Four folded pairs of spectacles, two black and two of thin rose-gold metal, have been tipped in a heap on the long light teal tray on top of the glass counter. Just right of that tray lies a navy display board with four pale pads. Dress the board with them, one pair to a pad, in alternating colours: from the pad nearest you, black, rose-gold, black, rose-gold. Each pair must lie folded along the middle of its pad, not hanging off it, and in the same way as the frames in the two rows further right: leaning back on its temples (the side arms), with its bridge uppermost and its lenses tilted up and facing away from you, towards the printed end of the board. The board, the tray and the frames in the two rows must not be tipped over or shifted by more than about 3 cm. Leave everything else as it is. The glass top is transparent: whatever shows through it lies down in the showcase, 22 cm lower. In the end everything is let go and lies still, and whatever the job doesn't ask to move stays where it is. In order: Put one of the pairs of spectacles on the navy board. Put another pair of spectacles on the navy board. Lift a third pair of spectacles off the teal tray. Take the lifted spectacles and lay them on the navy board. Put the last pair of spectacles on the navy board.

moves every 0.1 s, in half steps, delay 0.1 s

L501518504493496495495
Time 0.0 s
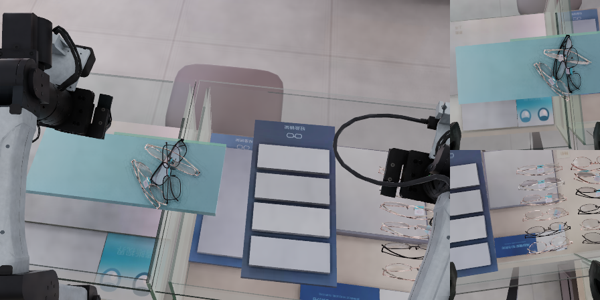C558 R576669342512589545597499475098 L440669374510588547598501478098

L501536510488494490495
L506562511479490479492
L512576510474488471492
L520580509471488466492
L523578509472488461492
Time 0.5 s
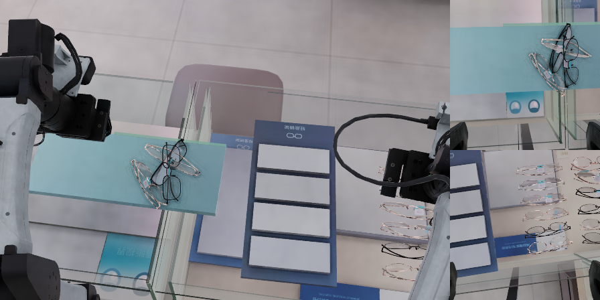C558 R576669342512589545597499475098 L440681375516593534598488485085

L526578510472488460492
L525578509472488460492
L527576508472488460492
L527576508472486460492
L527576508472486460492
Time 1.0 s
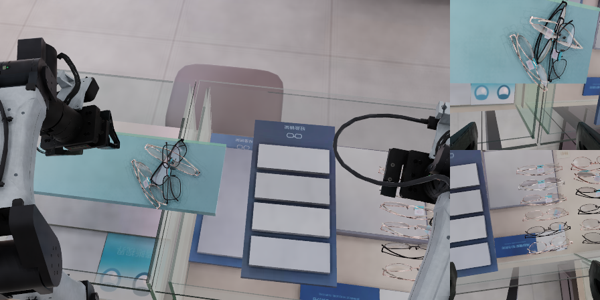C558 R576669342512589545597499475098 L443698376535592516594465499070

L527576508470486460492
L527574508470486460492
L527574508472486460492
L527570508474486461492
L525562507477486463492
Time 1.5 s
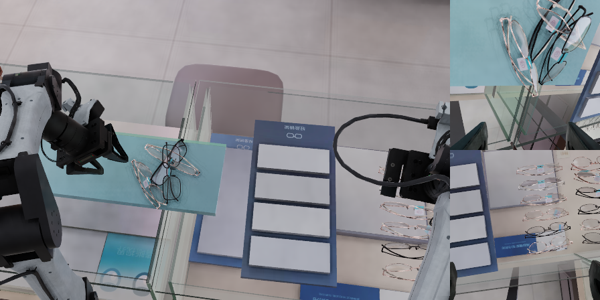C558 R576669342512589545597499475098 L446715377553585500583447517055

L523544507482488470492
L525532507488492475492
L527524506493496481492
L529522502496498484492
L526520500496498486492
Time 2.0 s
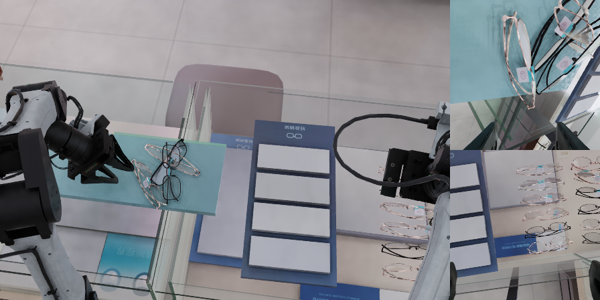C558 R576669342512589545597499475098 L449723377563577496575440526040

L526516500496498488492
L524512501497500490492
L526512500497500492492
L526512500499500492492
L528512498499502492492
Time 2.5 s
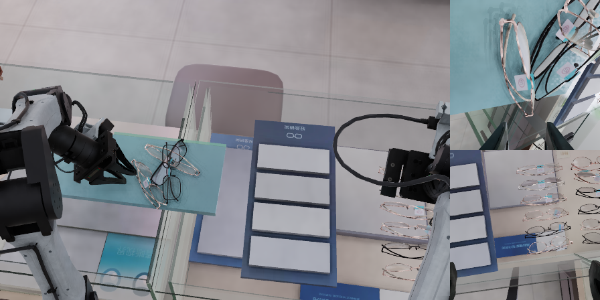C558 R576669342512589545597499475098 L452726378565576496574438527026

L524508499499502492492
L518506499499500494493
L514504500499500494500
L514504498497500494500
L514502498499502494500
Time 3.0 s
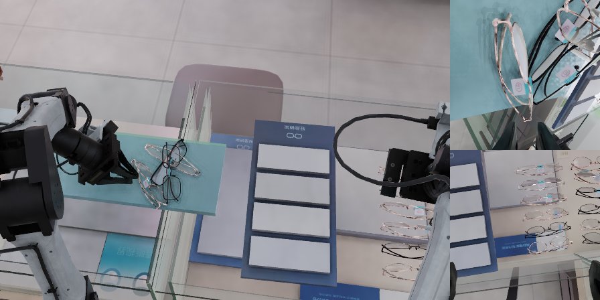C558 R576669342512589545597499475098 L453727378565575496573438527016

L514502498499502494500
L510502499
L506502501
hold
hold
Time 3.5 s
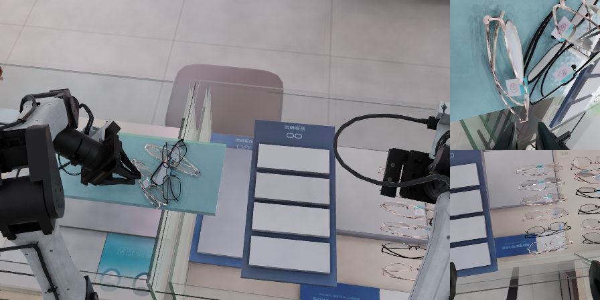C558 R576669342512589545597499475098 L455727377567574495572436527016

hold
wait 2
L506506497
L511512494
L523520489495500497500
L527522488495498497500
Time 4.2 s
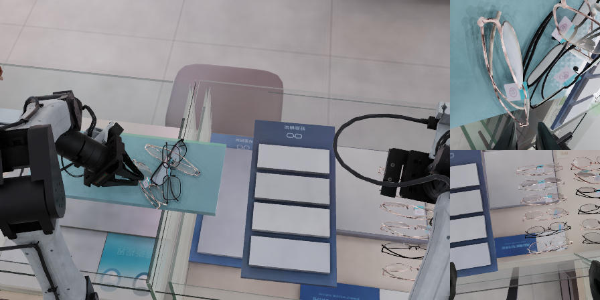C558 R576669342512589545597499475098 L456729377568574495572436526016

L525518488495498497500
L521516491493496497500
L518512495493496497500
L516512496493496497500
L514512496495498497500
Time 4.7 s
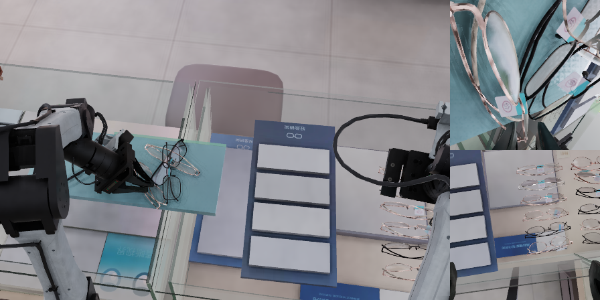C558 R576669342512589545597499475098 L461733376569572494571435526016

L510510497
L510510497
L512510496
L510508497
L506504497494496499500
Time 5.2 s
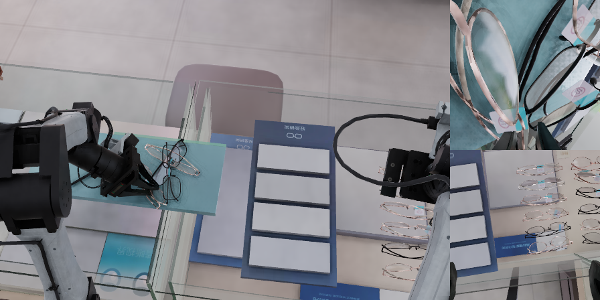C558 R576669342512589545597499475098 L463735375570571493570434526016

L500500500496496499500
hold
hold
hold
L498498500498498500495
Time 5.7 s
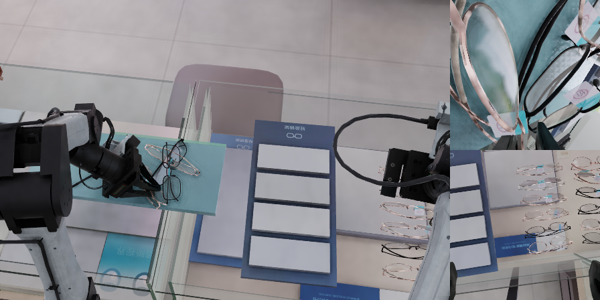C558 R576669342512589545597499475098 L464736375570571493570434528016

L498498500498498500495
L498500500498500500494
L498500502500500500495
L499500504500500502495
L499498504502500502495
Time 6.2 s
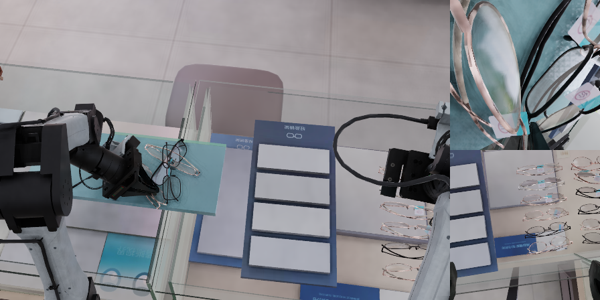C558 R576669342512589545597499475098 L464736375570571493569434529004

L499498504
hold
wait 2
L493478507506500501506
L490458514510500503500
L484438514512500502500
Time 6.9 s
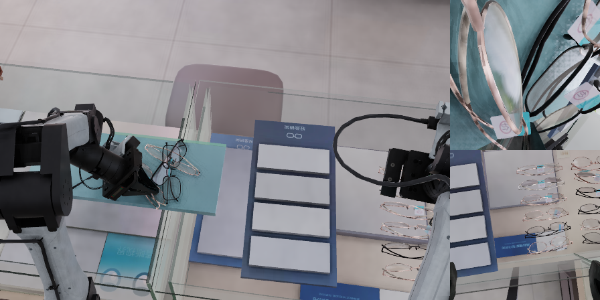C558 R576669342512589545597499475098 L464735374570571491569435530002

L480424515516500502500
L479422511516500502500
L483422506514502502500
L488430500510502503500
L490438499510502501500
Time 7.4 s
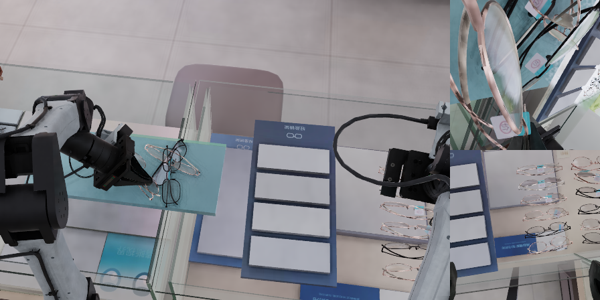C558 R576669342512589545597499475098 L462722374570571492570435530002

L494454499506502501500
L496468501506502499500
L496478503506502501500
L497482505508502501500
L497484507510502501500
